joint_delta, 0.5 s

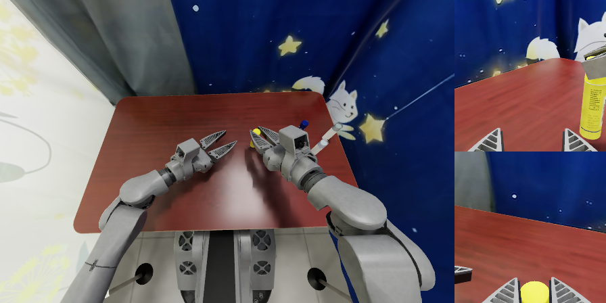R joints -89 -8 0 -130 -3 -46 24, 416 -129 113, 82 36 -45, 40 -92 0, 24. L joints 77 11 11 -91 0 4 -36, 423 -30 60, 65 -72 -25, -74 -67 0, 50. Base. Camera 128 -35 563, 43 2 -90, -1 -100 -2

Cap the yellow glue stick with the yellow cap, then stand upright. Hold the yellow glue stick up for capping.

R420527550440505506474476 L533497494461504509522502 B500500500
